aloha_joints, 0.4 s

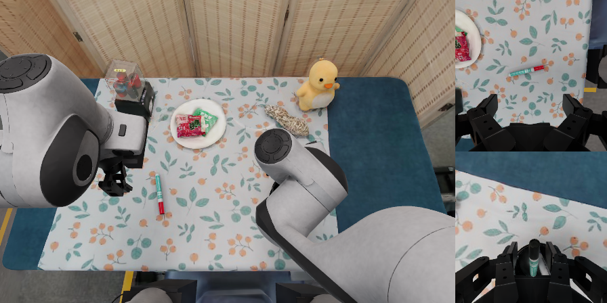R joints -3 -14 27 -157 -25 139 74, 363 -163 144, 9 -37 -93, -97 -24 0, 38. L joints 1 -41 1 -153 -1 113 46, 332 257 309, 1 -2 -100, -100 -2 -1, 85. Camera 141 24 861, 40 2 -92, 3 -100 -1
[0.018, -0.712, 0.019, -2.673, -0.009, 1.969, 0.799, 1.00, -0.060, -0.238, 0.477, -2.748, -0.429, 2.427, 1.288, 0.45]

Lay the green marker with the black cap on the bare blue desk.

[0.018, -0.712, 0.019, -2.673, -0.009, 1.969, 0.799, 1.00, -0.082, -0.208, 0.479, -2.768, -0.474, 2.470, 1.320, 0.45]
